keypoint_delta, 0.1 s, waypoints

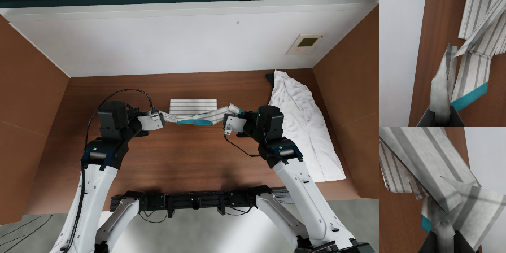R 190 571 270, -29 62 73, 16 -72 67, 12. L -170 526 260, 21 63 75, 22 71 -66, 11. Camera 804, 0 93 37, 100 1 0

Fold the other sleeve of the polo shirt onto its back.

R503527476497508487491529474 L504520464509504490515522478
